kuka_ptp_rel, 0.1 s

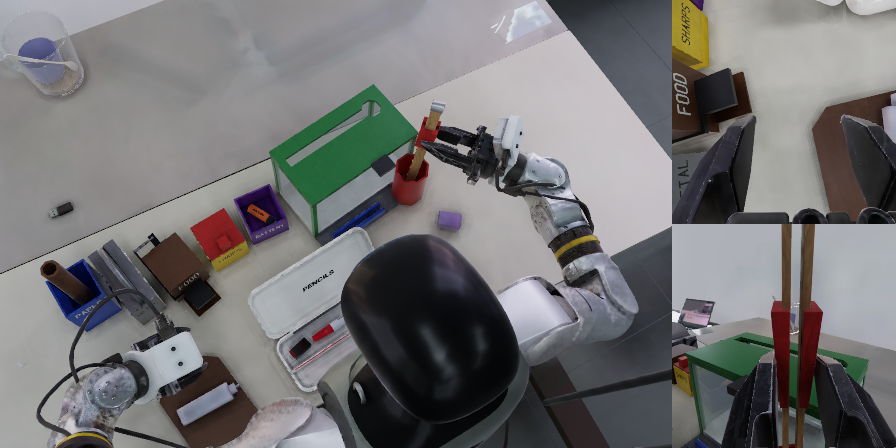R joints 7 -46 -12 2 56 -15 54, 284 -214 177, 73 66 14, 67 -74 0, 18. L joints -44 98 -80 3 -33 -39 -38, 206 206 68, 20 -64 -75, -96 1 -27, 48. Camera -51 124 968, 34 -19 -92, -49 -87 0

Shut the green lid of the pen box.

R: GRIP(0.0)
L: PTP_REL {A1 0.73, A2 0.32, A3 -0.50, A4 1.30, A5 -0.97, A6 -1.15, A7 -2.22}
L: GRIP(47.8)
